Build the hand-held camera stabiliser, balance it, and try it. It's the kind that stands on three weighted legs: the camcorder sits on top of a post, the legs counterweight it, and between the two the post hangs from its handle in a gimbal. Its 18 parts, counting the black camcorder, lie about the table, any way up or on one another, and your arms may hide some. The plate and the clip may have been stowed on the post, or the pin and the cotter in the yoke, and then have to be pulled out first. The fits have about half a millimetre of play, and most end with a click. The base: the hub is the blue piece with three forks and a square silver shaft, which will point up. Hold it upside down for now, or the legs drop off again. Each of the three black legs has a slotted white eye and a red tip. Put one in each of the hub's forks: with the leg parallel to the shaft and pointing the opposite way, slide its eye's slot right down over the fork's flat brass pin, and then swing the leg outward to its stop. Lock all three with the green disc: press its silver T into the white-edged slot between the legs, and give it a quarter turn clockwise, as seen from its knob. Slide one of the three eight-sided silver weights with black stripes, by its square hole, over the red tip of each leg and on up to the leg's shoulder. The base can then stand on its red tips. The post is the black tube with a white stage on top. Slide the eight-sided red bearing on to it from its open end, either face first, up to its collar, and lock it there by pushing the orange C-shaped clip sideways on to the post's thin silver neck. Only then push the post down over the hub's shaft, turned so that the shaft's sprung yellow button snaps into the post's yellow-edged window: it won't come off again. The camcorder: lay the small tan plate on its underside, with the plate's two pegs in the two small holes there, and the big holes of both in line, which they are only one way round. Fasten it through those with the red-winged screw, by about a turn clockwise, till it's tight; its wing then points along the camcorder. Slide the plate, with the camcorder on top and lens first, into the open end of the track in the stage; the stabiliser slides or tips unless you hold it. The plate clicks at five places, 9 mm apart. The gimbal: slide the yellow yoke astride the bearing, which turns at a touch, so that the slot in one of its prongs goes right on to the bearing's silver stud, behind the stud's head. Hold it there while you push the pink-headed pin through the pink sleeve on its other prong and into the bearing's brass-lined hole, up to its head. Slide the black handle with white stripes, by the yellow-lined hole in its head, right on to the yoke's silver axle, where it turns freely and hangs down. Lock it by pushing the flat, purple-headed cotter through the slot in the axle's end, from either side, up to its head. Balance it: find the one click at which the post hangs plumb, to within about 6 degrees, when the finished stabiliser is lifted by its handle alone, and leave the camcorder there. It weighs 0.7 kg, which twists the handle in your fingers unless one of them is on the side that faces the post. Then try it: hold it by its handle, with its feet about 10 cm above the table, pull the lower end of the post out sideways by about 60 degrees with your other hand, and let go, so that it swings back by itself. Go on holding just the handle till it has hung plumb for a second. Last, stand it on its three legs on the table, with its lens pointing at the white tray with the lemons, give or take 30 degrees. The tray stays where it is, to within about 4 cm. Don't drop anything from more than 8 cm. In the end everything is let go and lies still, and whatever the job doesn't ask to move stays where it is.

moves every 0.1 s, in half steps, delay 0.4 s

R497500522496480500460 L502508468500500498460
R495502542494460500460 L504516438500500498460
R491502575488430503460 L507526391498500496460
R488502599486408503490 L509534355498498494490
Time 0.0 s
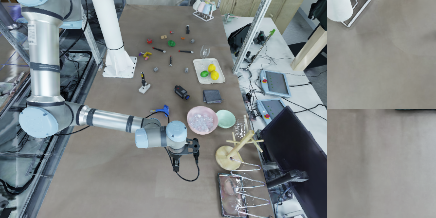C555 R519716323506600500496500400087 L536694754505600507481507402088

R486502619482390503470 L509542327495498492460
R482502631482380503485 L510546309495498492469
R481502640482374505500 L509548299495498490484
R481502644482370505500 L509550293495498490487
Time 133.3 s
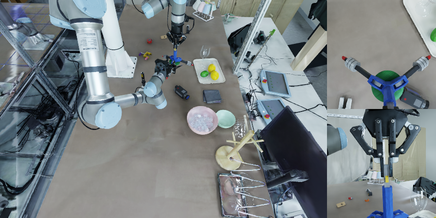C555 R512685480547511587587508452046 L523670498500600501588501452012

R420496447465580544500 L517538547500636502490
R433492454470568536500 L517546547500636502490
R452490467479546523500 L517554547500636502490
R471492480487528513500 L517562547498636502490
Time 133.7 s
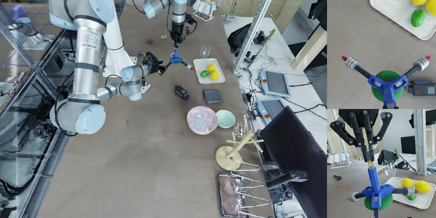C555 R502687473571540558556517419046 L525673503500600502552501415012

R483494487492516507500 L517570549498636500490
R492496495496508504500 L517576549498636500490
R496498496 L517586549498636500490
L517592547500636500490
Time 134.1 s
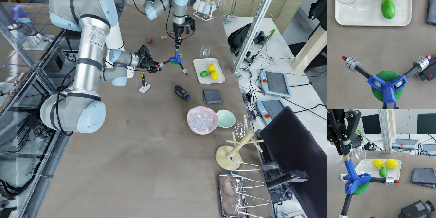C555 R494686468576556533531513406046 L526679509500600501498501400012

L517602547500636500490
L515608545500636500490
L513610539500618502490
L510608535500600502490
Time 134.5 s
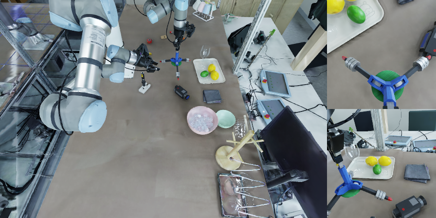C555 R493686467576558529527512405046 L528688515500600500444501417012

L508594526500568502490
L505580516500544500490
L503560510500524500490
L502544504500512500490
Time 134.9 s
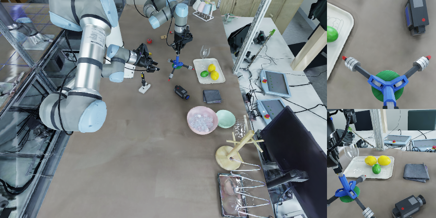C555 R493686467576558529527512404046 L530701520500600500409500458012

L500530502
L500518502
L500510502
L500506502
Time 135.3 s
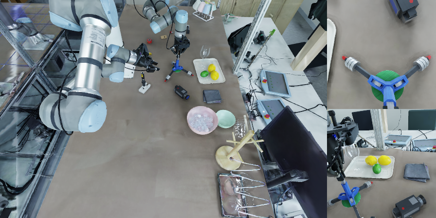C555 R493686467576558529527512405046 L531710522500600500403500474012

L500504500
L500504502
L500504502
hold
